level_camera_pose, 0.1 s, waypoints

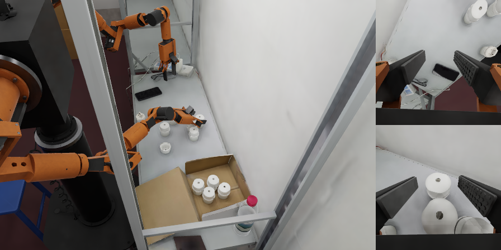R 71 949 959, 61 58 54, 65 1 -76, 73. L -82 835 1143, 4 100 -4, -64 0 -77, 54. Camera 1008, 1 72 69, 100 -1 0
R518737490561558554565501424073 L480709536504600496436500423054

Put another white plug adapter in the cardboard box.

R518737490561559553565501424033 L480709536505600496436500423055
